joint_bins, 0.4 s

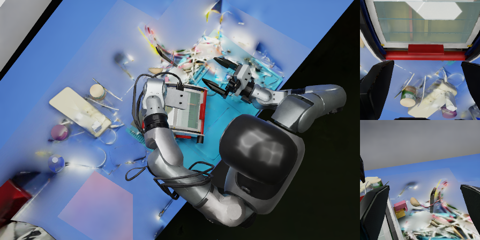R joints 16 -43 26 -24 31 -34 -22, 239 -182 145, 100 7 5, 8 -98 -19, 72. L joints -122 18 -119 37 -30 -15 -68, 326 -10 131, 7 3 -100, -44 90 -1, 70. Camera 130 154 1206, 10 -15 -98, -84 -55 0

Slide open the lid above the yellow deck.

128 128 128 128 128 128 128 226 133 124 128 140 127 125 123 223
